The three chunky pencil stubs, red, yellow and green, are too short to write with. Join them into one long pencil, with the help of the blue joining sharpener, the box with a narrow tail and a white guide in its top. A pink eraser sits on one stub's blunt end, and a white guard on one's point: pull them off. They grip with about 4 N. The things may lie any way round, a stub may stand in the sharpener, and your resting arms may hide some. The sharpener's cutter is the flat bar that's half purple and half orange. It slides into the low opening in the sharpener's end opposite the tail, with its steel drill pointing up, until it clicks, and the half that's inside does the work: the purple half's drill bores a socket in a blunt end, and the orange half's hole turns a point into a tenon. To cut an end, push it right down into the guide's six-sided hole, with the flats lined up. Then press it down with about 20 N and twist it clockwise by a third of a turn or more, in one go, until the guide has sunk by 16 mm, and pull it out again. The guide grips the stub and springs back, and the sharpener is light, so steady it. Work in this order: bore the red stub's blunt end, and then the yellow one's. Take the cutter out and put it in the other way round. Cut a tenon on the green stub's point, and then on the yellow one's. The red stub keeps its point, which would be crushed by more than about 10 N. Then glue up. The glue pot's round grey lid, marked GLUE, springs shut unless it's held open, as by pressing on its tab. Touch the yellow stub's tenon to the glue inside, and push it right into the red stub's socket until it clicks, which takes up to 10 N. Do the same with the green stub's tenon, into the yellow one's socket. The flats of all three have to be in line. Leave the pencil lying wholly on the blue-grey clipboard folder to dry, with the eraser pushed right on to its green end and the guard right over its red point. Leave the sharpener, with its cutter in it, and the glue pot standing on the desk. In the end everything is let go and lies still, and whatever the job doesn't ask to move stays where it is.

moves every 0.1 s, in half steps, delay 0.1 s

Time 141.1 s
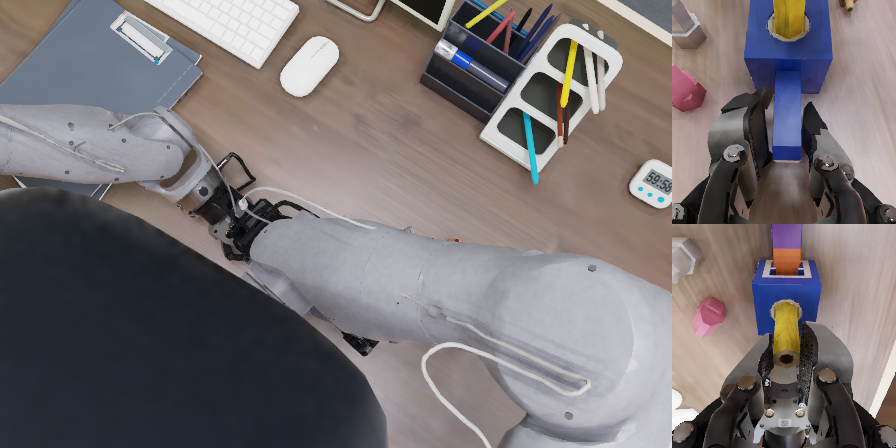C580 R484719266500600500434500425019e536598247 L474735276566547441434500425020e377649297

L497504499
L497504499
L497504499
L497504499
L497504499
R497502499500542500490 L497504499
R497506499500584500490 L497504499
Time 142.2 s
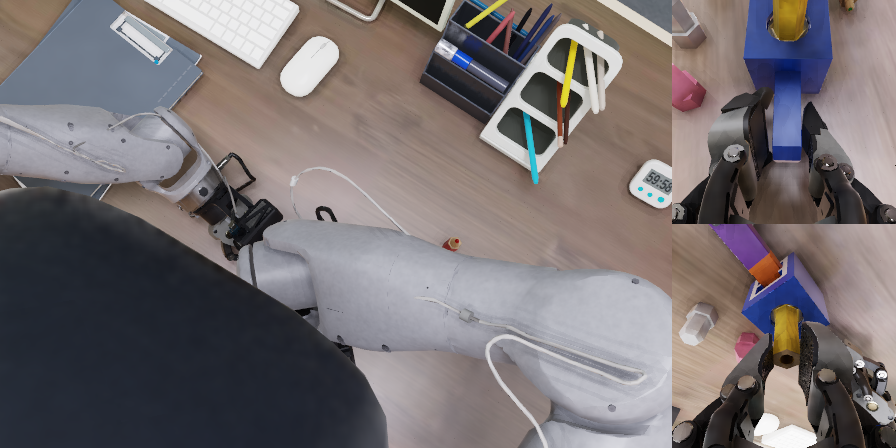C580 R484720266501600501401501489019e545612245 L474735276566547442434500425020e377649297

R498512501500604500490
R500512500499614498490
R502512499499626498490
R504512498497636499490
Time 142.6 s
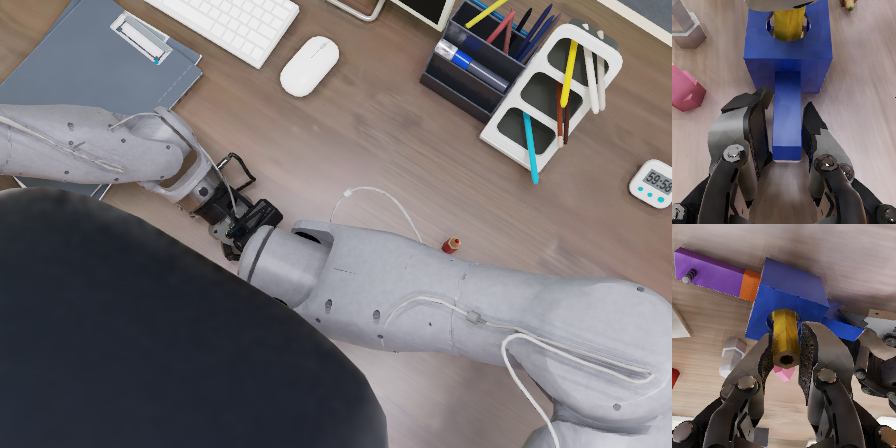C580 R483722266499600501410499543019e547617243 L474735276566547442434500425020e377649297

R505510497496634497490e495510503
R508510493495628496490e496514500
R508510493495596496490
R504512491495552498490
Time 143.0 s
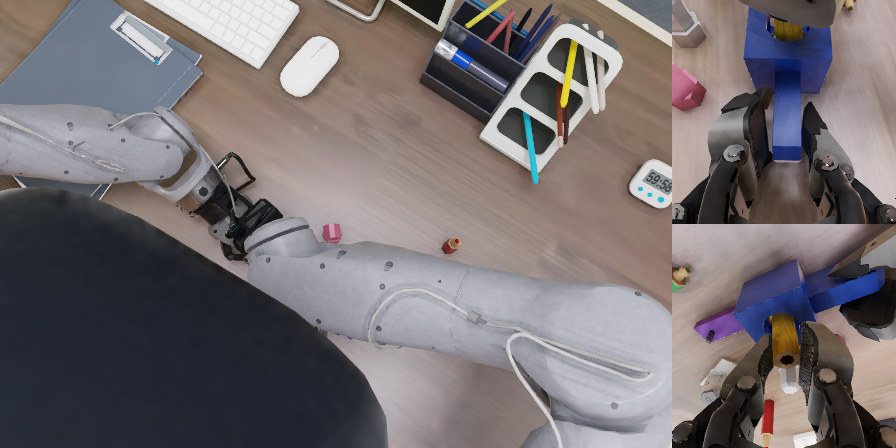C580 R483724267500600502465498594019e547621243 L473735276566548442434500425020e377649297

R502514492496528500490
R502512492497520499490
R502508492497514499490
R502504492498512501490
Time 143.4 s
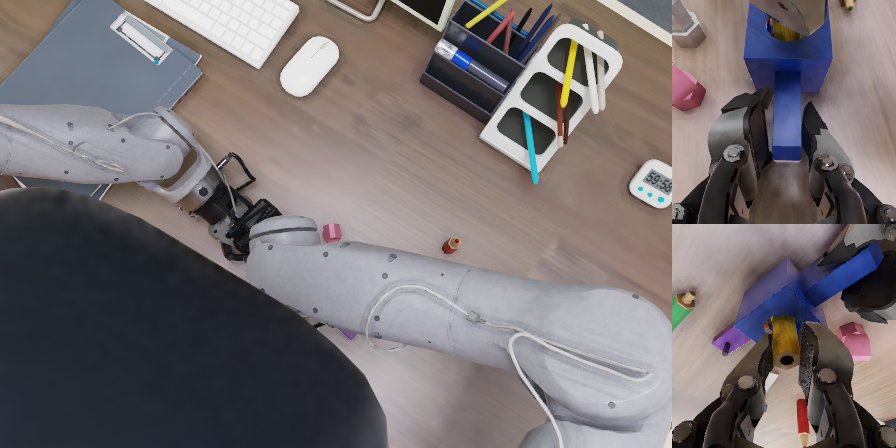C580 R482724267500600501486499599019e547623242 L473735276566548442434500425020e377649297

R502502492498510501490
R502504492497506499490
R502504492
R502508492
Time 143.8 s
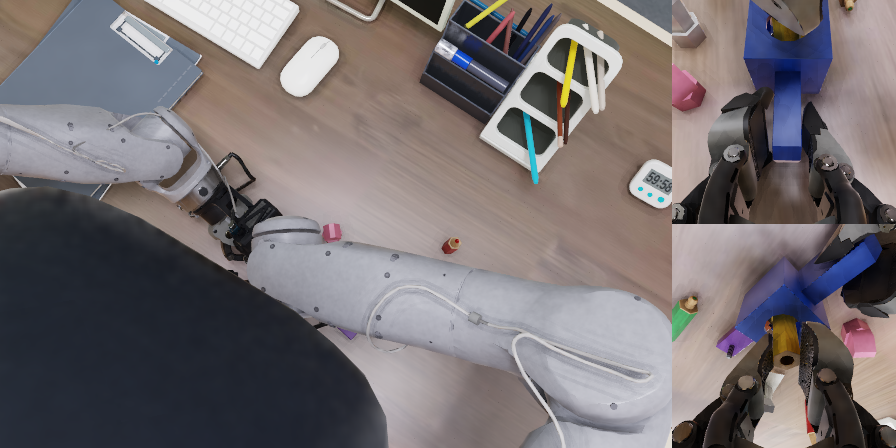C580 R483724267500600501491499600019e548623242 L473735276566547442434500425020e377649297

R502512492
R502514492
R500500500500500500490
hold
R502500499
R502498499
R502496499
R502496499
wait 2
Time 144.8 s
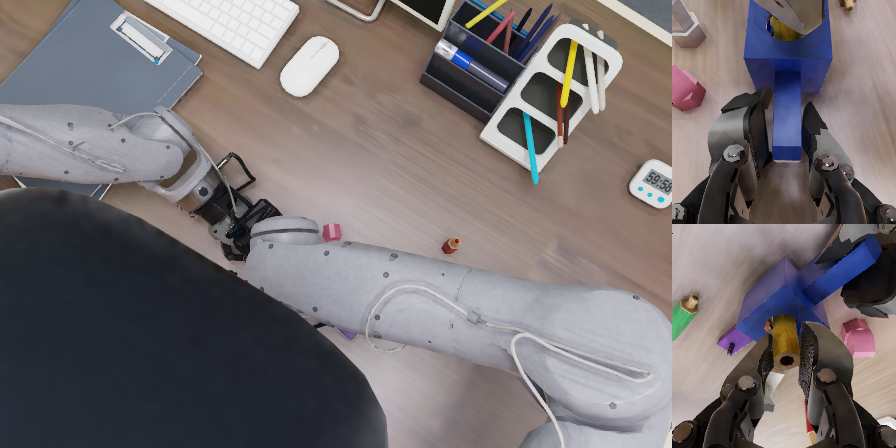C580 R482723267501600501491499600019e547623242 L473735276566547442434500425020e377649297

hold
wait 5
R500472500
R500446500
R498430501 L498504501
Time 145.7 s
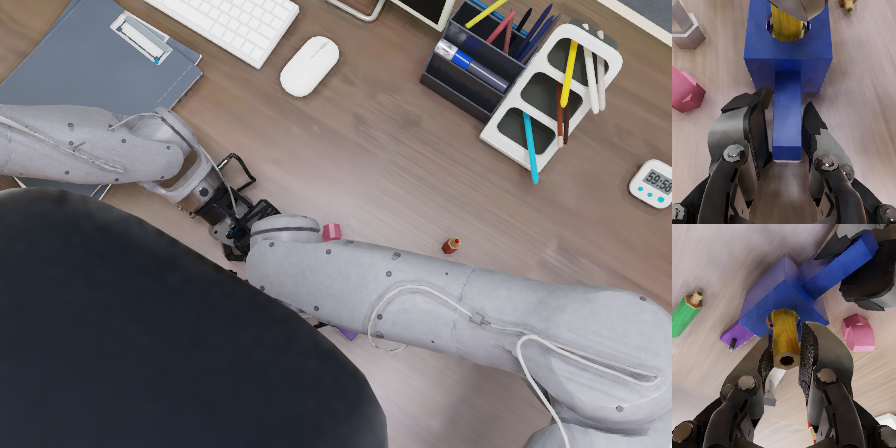C580 R483720266501600501492499600019e548621242 L474735275566547442434500425020e377649297

R499428503 L498504501
R525442500505484502490 L498504501500500500527
R552458495509470504490 L498504501500500500527
R543478495505482502490 L498502501500500500523
